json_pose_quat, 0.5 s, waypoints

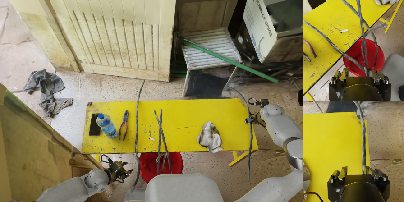R 536 -569 633, 21 -2 -98, -5 -100 1, 43. L 298 161 633, 36 -40 -84, -76 -65 -2, 44. Camera 40 20 1912, 47 0 -88, -3 -100 -2
{"right": {"position": [0.536, -0.569, 0.633], "rotation": [0.009, 0.994, -0.022, 0.104], "gripper": 0.043}, "left": {"position": [0.298, 0.161, 0.633], "rotation": [0.109, 0.871, -0.403, 0.258], "gripper": 0.044}}

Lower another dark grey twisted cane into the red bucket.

{"right": {"position": [0.537, -0.602, 0.636], "rotation": [0.015, 0.995, -0.047, 0.089], "gripper": 0.044}, "left": {"rotation": [0.108, 0.871, -0.403, 0.259]}}
